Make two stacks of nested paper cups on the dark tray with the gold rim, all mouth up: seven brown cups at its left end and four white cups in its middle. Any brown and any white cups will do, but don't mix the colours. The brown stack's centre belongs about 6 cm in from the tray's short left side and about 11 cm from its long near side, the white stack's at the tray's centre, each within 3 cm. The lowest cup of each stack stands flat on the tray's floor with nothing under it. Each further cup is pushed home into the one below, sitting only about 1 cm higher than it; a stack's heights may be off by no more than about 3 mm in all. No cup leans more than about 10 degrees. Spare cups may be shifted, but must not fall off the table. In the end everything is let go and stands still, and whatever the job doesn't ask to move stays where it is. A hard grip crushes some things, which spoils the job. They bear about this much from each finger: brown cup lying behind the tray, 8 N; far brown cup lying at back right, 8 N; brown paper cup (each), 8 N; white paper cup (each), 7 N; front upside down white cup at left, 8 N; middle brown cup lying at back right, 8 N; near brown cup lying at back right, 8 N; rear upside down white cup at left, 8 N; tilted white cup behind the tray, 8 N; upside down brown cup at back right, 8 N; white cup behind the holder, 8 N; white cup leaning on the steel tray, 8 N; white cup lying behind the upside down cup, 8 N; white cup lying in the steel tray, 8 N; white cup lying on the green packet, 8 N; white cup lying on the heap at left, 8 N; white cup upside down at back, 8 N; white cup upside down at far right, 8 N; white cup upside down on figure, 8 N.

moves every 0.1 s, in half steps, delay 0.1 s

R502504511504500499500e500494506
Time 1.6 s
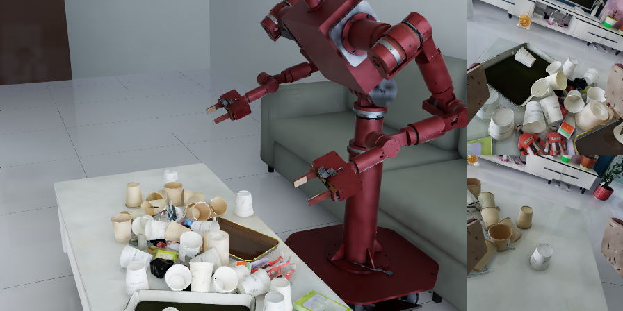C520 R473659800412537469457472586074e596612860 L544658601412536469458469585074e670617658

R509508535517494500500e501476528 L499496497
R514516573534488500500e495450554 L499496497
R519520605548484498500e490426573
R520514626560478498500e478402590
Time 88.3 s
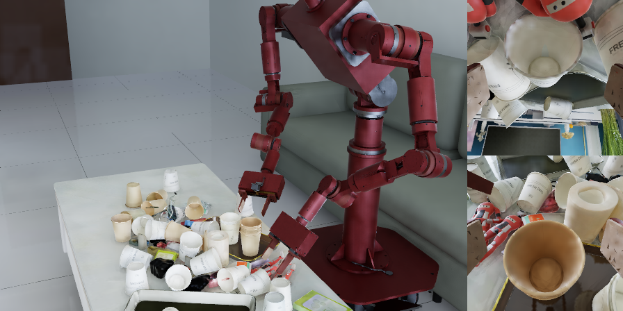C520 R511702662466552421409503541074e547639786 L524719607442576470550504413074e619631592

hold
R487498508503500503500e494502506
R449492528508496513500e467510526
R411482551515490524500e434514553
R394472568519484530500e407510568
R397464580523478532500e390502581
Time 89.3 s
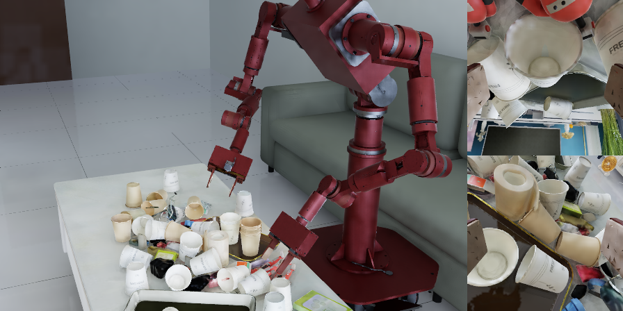C520 R483692687466560428407465514074e517639809 L524719607442576470550504413074e619631592

R494494517505494504500e482492515
hold
hold
hold
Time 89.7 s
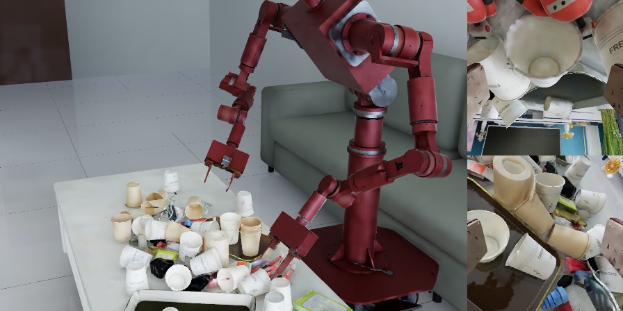C520 R482690690468562429408462509074e511636815 L524719607442576470550504413074e619631592

hold
R478542554519500501500e480490520
R431624684557500502500e439466569
R392658791582504502500e418444604
R427588690550504503500e451462565
R457534612527504501500e474474537
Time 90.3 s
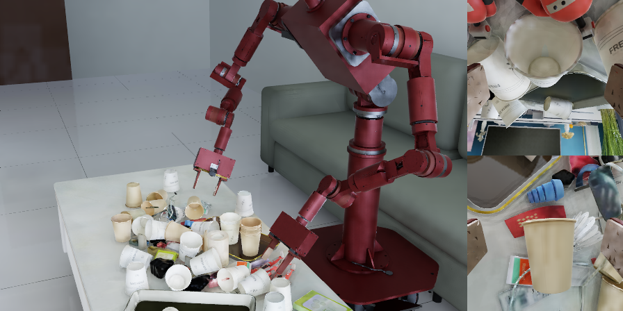C520 R467713729466584458408460495074e501630827 L524719607442576470550504413074e619631592

R478518566517502500500e484484522
R488508528506502500500
hold
hold
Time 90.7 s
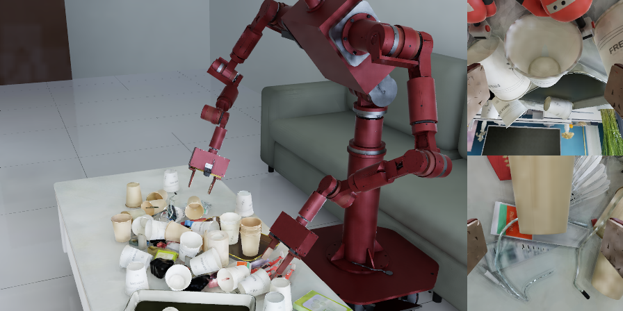C520 R463717741465588467408461492074e498627831 L524719607442576470550504413074e619631592

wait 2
L496510499
L492518499501498498500
L492522499
L491522501501498498500
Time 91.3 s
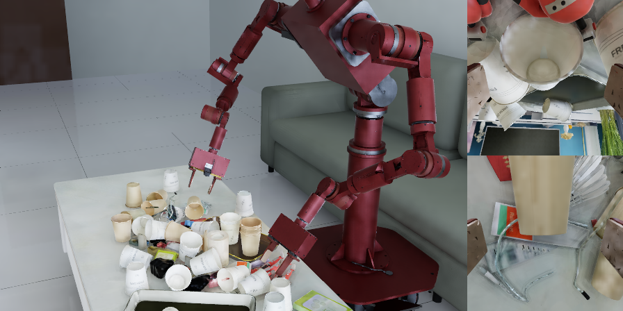C520 R463716740465588467408461492074e498627831 L523721606443576470551504414074e617632593

L492522499501498496500
L491522501
L492520499501498498500
L492520499
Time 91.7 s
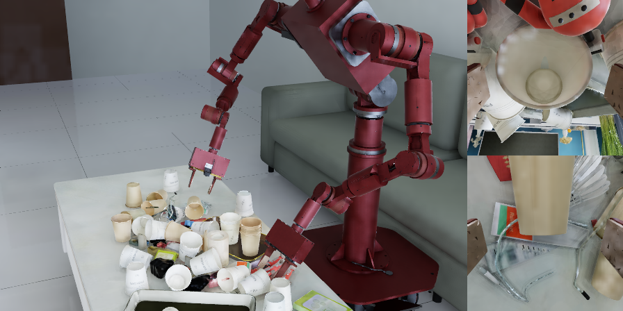C520 R463716740465588467408461492074e498627831 L522726606445578470552503414074e614633595

L489518496
L488516493
L488516493
L489514496
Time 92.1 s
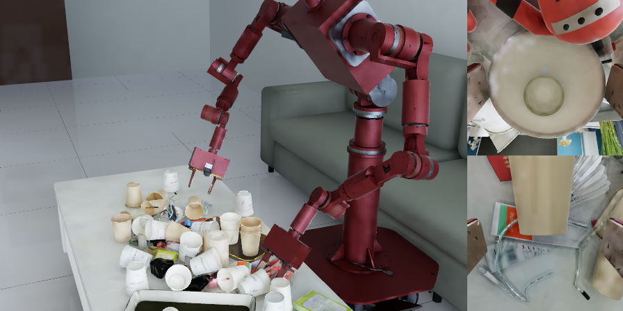C520 R463716740465588467408461492074e498627831 L520730605446578470552503415074e611634596

L492510497
L494508498
L496504499503500499495
L498500499503500499495
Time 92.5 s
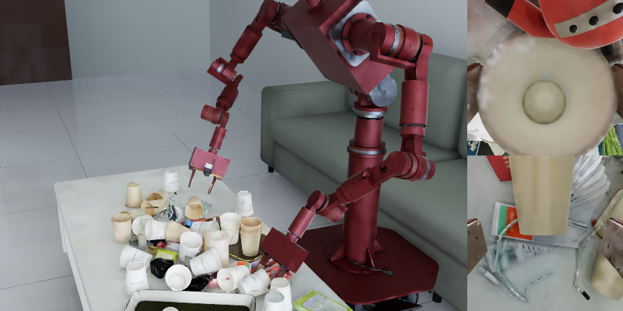C520 R463716740465588467408461492074e498627831 L518732604446578470552503415073e610635597

L500500500500500500495
L500500500498500499495
L500500500500500500495
L500496500500500500509
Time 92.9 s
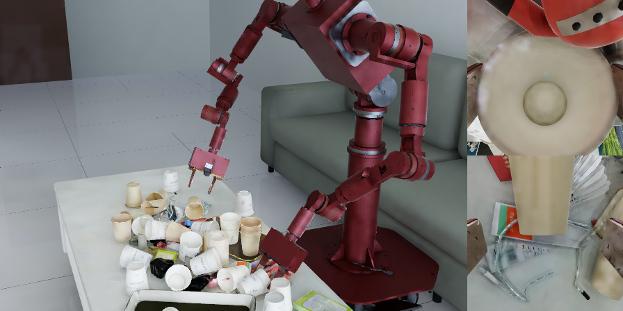C520 R463716740465588467408461492074e498627831 L518732604446579470552503415071e609635597

L503490499
L502484501
L502482501
L504478501
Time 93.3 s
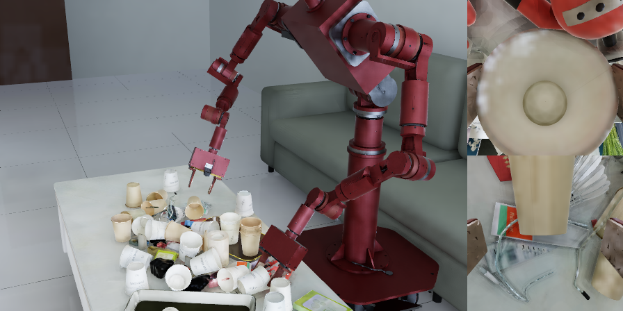C520 R463716740465588467408461492074e498627831 L518730605446579470552504415071e610634596

L504476501
L504476499
L504476501
L502476501
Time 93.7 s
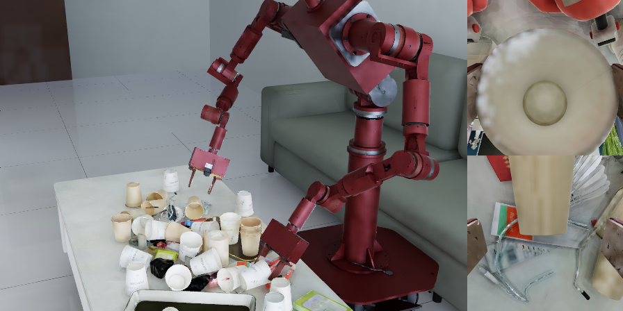C520 R463716740465588467408461492074e498627831 L518725605446579470552504415071e612633594

L501474498
L501474498
L501476498
L500474500
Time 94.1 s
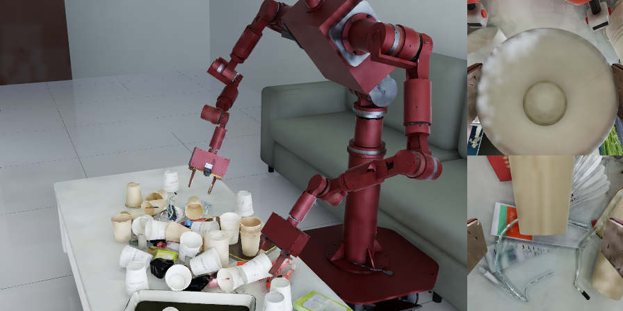C520 R463716740465588467408461492074e498627831 L519719605446579470552504415071e613632592

L500474500
L501476498
L501476498
L500486500
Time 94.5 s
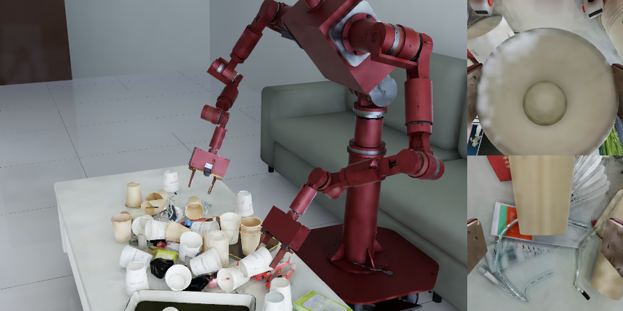C520 R463716740465588467408461492074e498627831 L519714606446579470552503415071e614631590

hold
hold
hold
L484492537515494505500e495506509
L445466633553482513500e473520533
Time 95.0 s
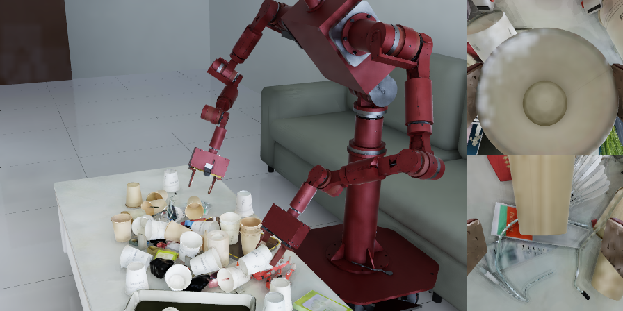C520 R463716740465588467408461492074e498627831 L518713606446579471553505415071e613631591

L411422734591472518500e450534561
L400372781611470517500e438536577
L421352754601476509500e441528574
L454384668569488504500e459518553
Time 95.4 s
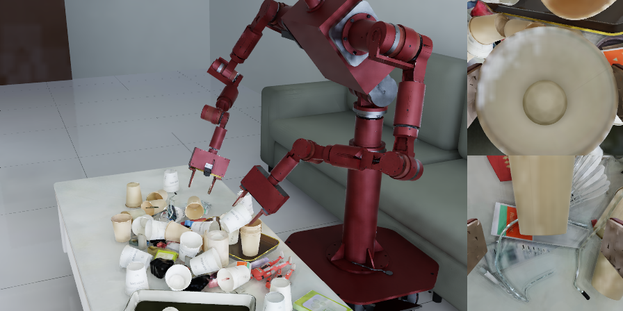C520 R463716740465588467408461492074e498627831 L501693654439578513564558450071e605636601

L484450567527496501500e485506522
L498492512
hold
hold
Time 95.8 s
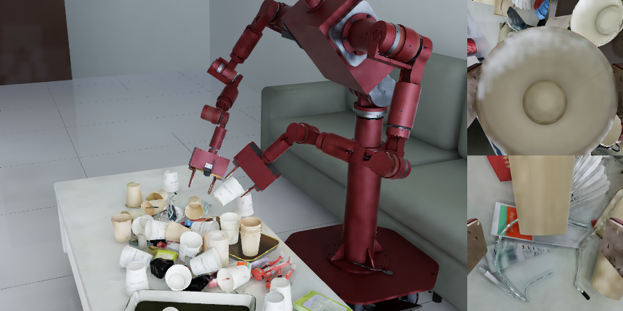C520 R463716740465588467408461492074e498627831 L497682669437573527565568466071e600638607

hold
L496504499506494496500e499502504
L486514497523478485500e494506521
L478524501544458471500e493514542
L479532511561446460500e491516560
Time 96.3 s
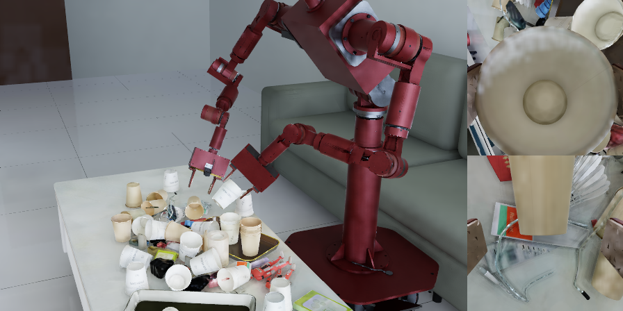C520 R463716740465588467408461492074e498627831 L495685668440575528573566483071e600639611

L483536528573438452500e490516573
L494532545576440449500e490514573
L503526556573446452500e494510570
L505516555561458460500e496506558
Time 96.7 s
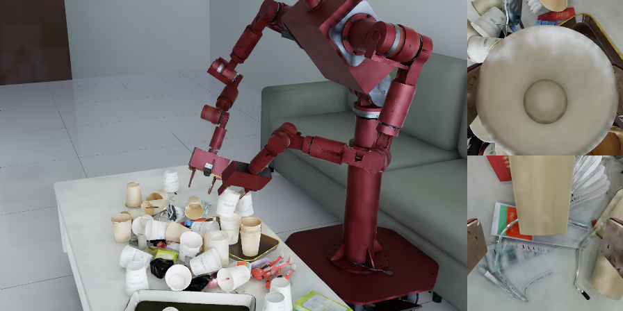C520 R463716740465588467408461492074e498627831 L493692675451575544584527547071e598642624

L503506537537476475500e496502535
L501502515514492490500e497500514
hold
hold
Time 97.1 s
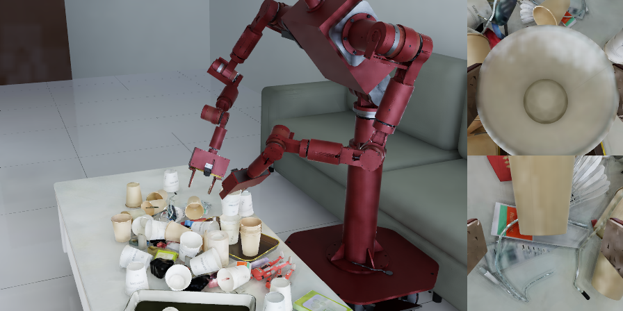C520 R463716740465588467408461492074e498627831 L494694681455571554577501564071e598643631

hold
hold
L499506502501498498500
L497514501
L497516501
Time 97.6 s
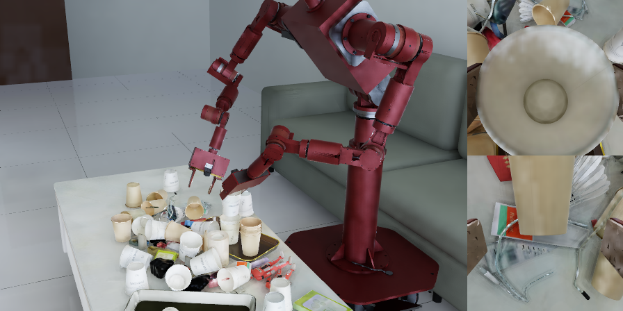C520 R463716740465588467408461492074e498627831 L494695681455571554577500564071e598643632

L497516501499498497500
L499514502
L499514502e495498483
L500516500e496498482
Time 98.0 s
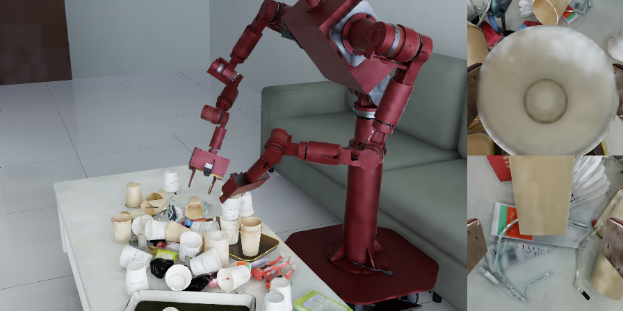C520 R463716740465588467408461492074e498627831 L493698682455572553576499565071e597643632

L499520496
L500522500
L500522500
L500522500
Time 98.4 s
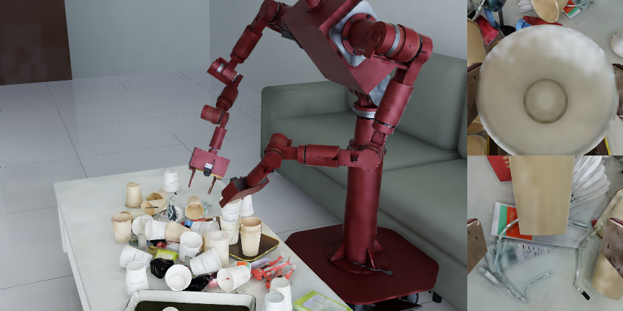C520 R463716740465588467408461492074e498627831 L493703681455572553576499565071e596643631

L500522500
L500520500
L500518500e493498489
L500512500e495498485
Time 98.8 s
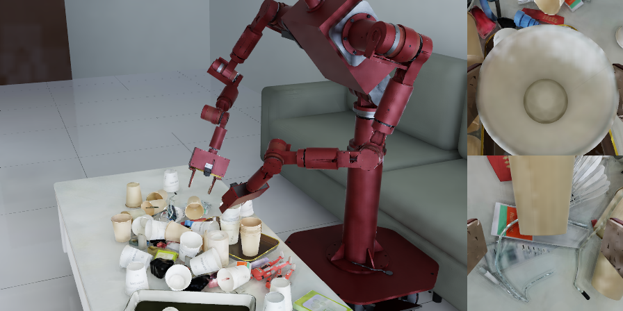C520 R463716740465588467408461492074e498627831 L493707682455572553576499565071e596643630

L500512500
L498514499
L500512500
L500510500
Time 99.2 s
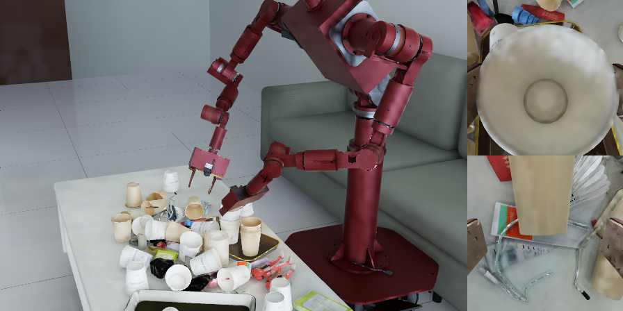C520 R463716740465588467408461492074e498627831 L493710681455572553576499565071e595642629

L500510500
L500504500500500500514
hold
hold
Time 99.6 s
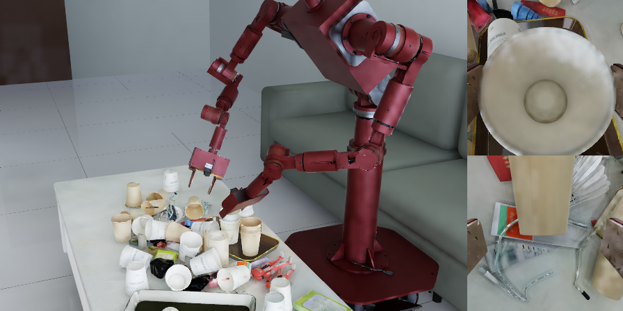C520 R463716740465588467408461492074e498627831 L493712681455572553576499565073e595642629

hold
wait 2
L501498498
L503496497
L504490495
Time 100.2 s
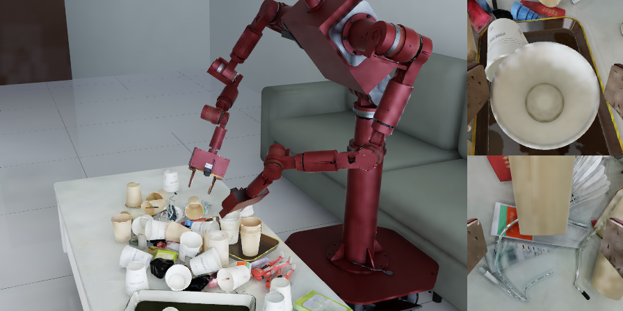C520 R463716740465588467408461492074e498627831 L493711681455572553576499565073e595642629

L505482493
L505478491
L506478494
L504488495
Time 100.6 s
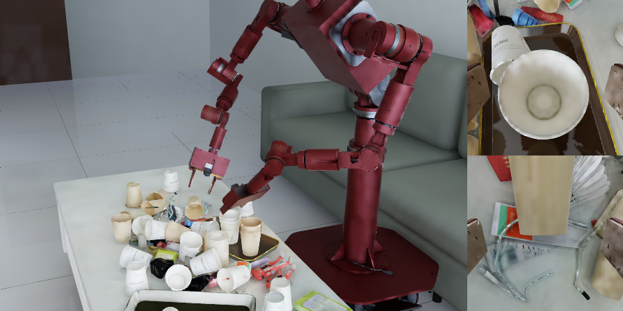C520 R463716740465588467408461492074e498627831 L494707681455572553576499565073e596642628

Le500498489
hold
hold
hold
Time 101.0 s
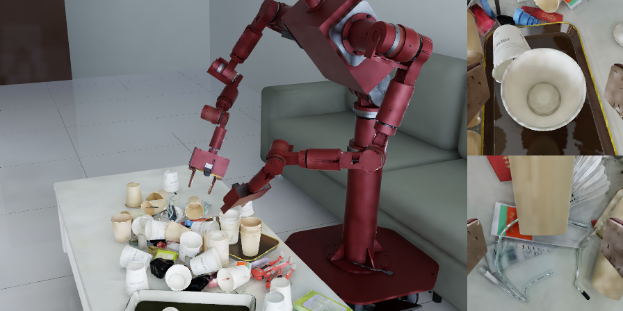C520 R463716740465588467408461492074e498627831 L495707680456572553576499565073e597642627

hold
L489494490506490500500e504500501
L462480463518466498500e511504510
L442470426532440495500e520506522
L439468393541424493500e528508529
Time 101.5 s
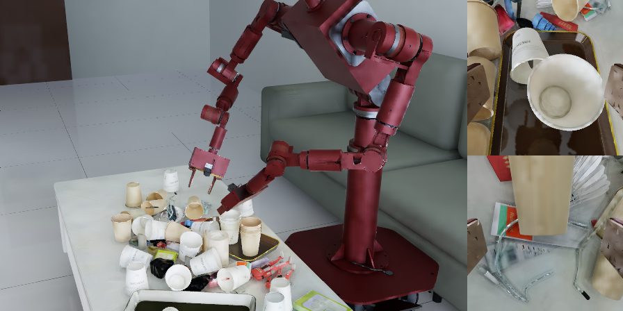C520 R463716740465588467408461492074e498627831 L489704673447568551563491578073e599643628

L451476376543422494500e530508530
L473488386538434495500e527506527
L491496424525458496500e517504519
L499500474509486499500e505502508
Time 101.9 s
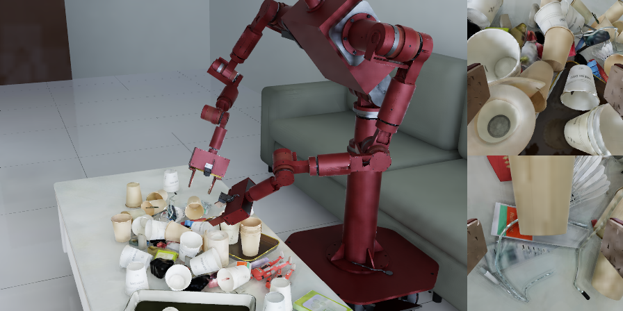C520 R463716740465588467408461492074e498627831 L481700650427558535516465592073e604644633

L499500496
hold
hold
hold
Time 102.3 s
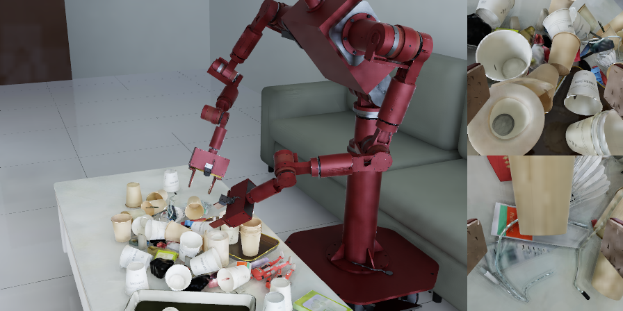C520 R463716740465588467408461492074e498627831 L481699648426557534513462592073e604644634

L491506478501492498500e494500500
L471518421506474496500e476498496
L451530359515454495500e455496488
L448538321523438496500e440494484
L454540315529432496500e431490486
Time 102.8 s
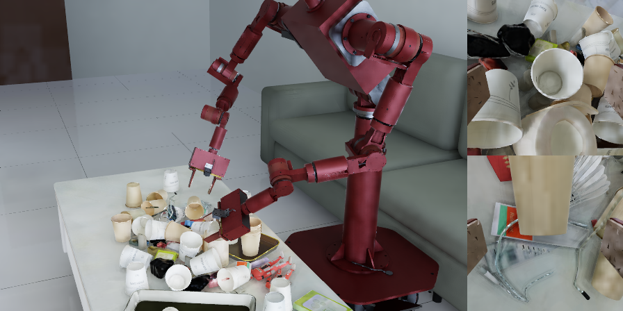C520 R463716740465588467408461492074e498627831 L474705627421558519488455588073e598644633

L462540340534434500500e428486487
L471536381533444502500e433484486
L479528422531456503500e447486489
L485514460518474502500e466490494
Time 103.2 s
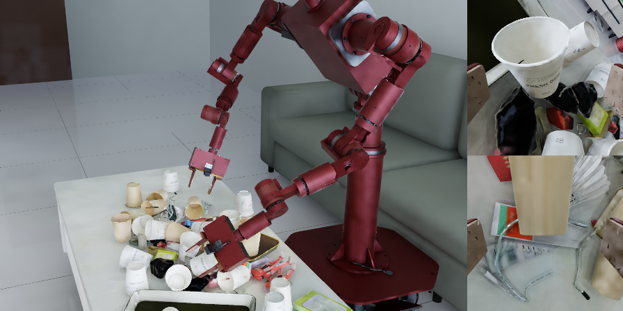C520 R463716740465588467408461492074e498627831 L467713596418557495452436560073e585642630

L492502487506492500500e486496497
hold
hold
hold
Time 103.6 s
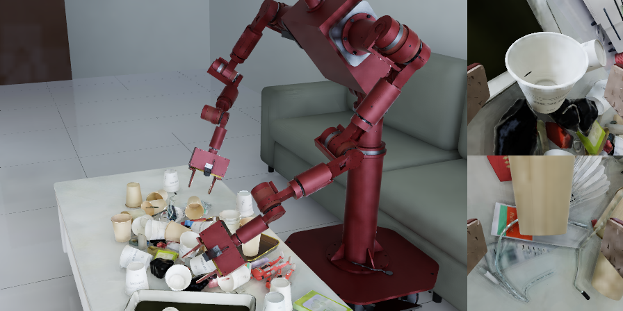C520 R463716740465588467408461492074e498627831 L466715593418557493448433553073e581640630

hold
L488506498501498498500
L479512494501496496500
L475510493499494496500
L475510493499494496500
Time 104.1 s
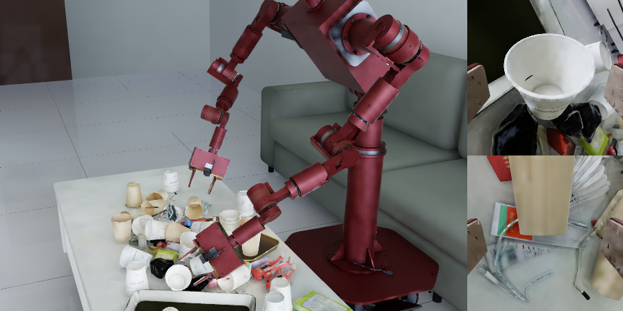C520 R463716740465588467408461492074e498627831 L463717592420559491445434551073e577639629

L474510497501496496500
L476510496
L486506497
L489506496
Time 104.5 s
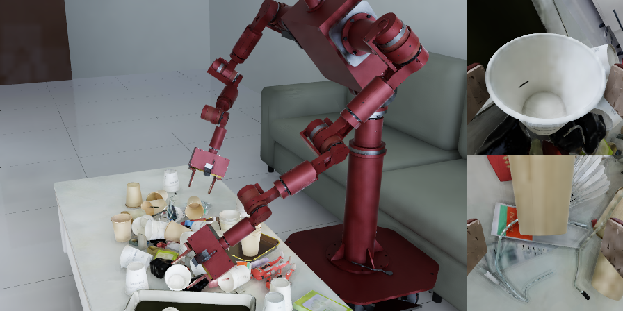C520 R463716740465588467408461492074e498627831 L458719593421561490443434549074e569635627

L486510497
L486506497
L491502497
L495500496500498500495
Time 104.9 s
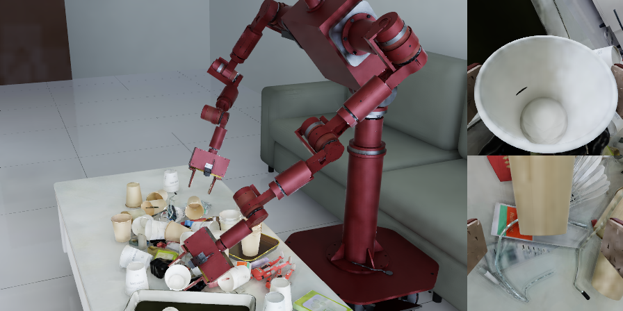C520 R463716740465588467408461492074e498627831 L456721592421561490443435550074e565632623

L499500497500498500495
L499500502500500500495
L500500500500502500495
hold
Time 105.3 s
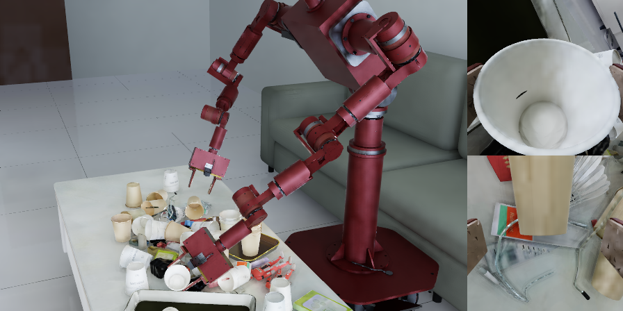C520 R463716740465588467408461492074e498627831 L456721592421561489443434549071e565631622

L500494500500498500509
L502490501
L504486501
L506484502
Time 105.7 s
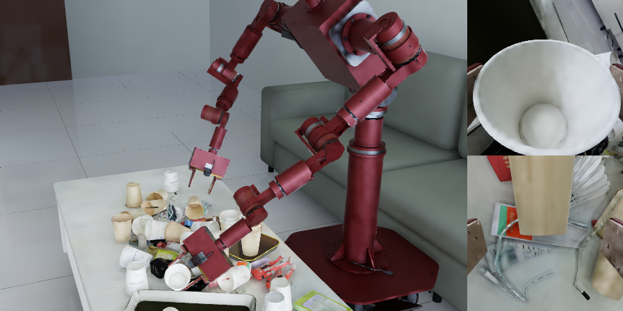C520 R463716740465588467408461492074e498627831 L456719591422561488442435549071e566633624

L506480502
L506478502
L506478502
L508478503
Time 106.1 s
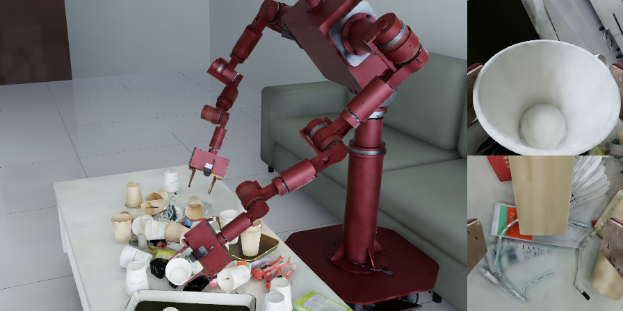C520 R463716740465588467408461492074e498627831 L457714591422561488442435549071e570635629

L504488501
Le507502492
Le504500489
hold
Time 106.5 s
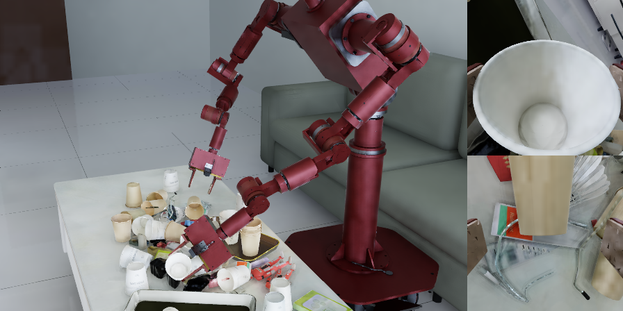C520 R463716740465588467408461492074e498627831 L457712592421561488442435549071e572636630

hold
hold
hold
hold
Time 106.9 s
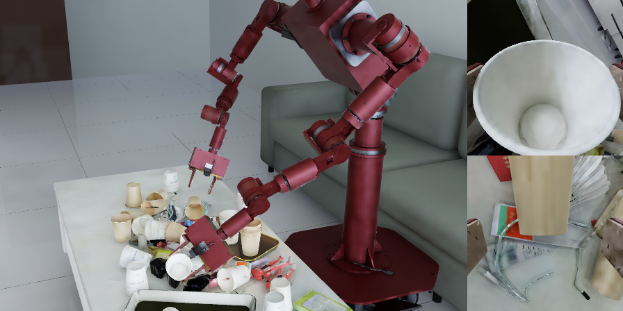C520 R463716740465588467408461492074e498627831 L457712592421561489442435549071e572637630

hold
hold
L502494501494504500500e508504501
L508478503479512505500e528512510
L513458517460522511500e551522523
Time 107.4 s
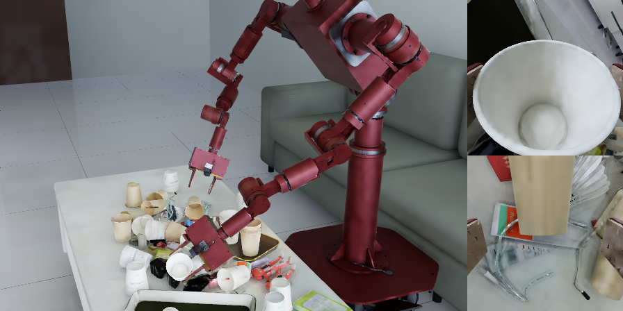C520 R463716740465588467408461492074e498627831 L457711592421560488444437554071e574637631

L514438543450530514500e571526532
L514418579446536519500e583526536
L514406609449536522500e586520540
L520410622458534523500e579514539
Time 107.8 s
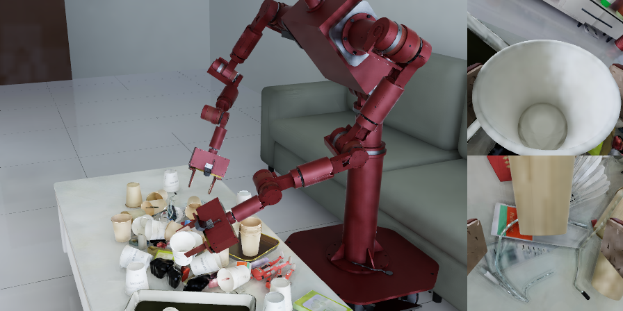C520 R463716740465588467408461492074e498627831 L460695603411544488468458585071e588642636

L519420611467528520500e565508532
L513452571483516511500e538504518
L506482530494506504500e516502508
L502498505
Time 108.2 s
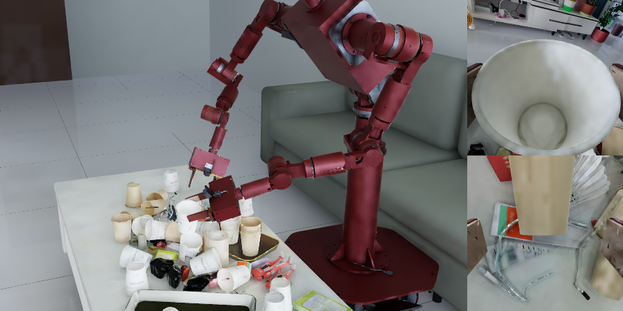C520 R463716740465588467408461492074e498627831 L462681622405531496487474596071e600644642

hold
hold
hold
L513512535495508496500e514500507
L552536621481528489500e551500525
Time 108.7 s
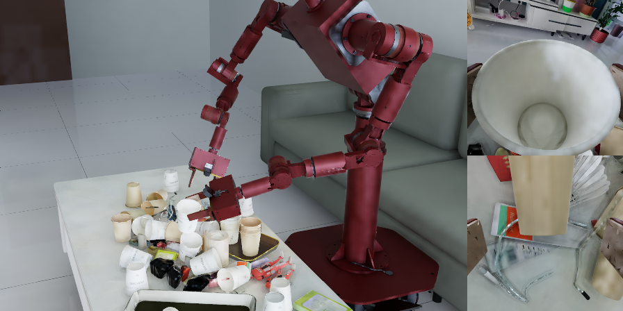C520 R463716740465588467408461492074e498627831 L463681623405532497489475596071e602644643

L598556710469548485500e587496542
L633554761469558485500e605488551
L634532740477554487500e596482547
L600514664486538493500e565484532
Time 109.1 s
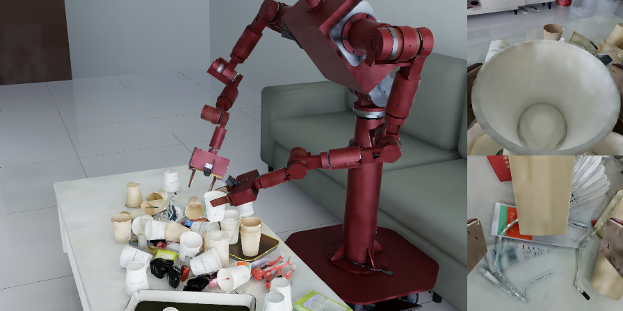C520 R463716740465588467408461492074e498627831 L484690668412543522522495597071e617643650

L543504564497514497500e528492512
L507500511
hold
hold
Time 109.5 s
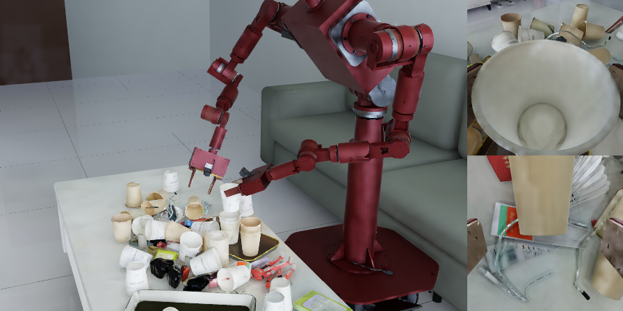C520 R463716740465588467408461492074e498627831 L493691682416545531534498594071e624641654

hold
L501506498
L499514497501500503500
L499516497
L499516496501500503500
L499514497
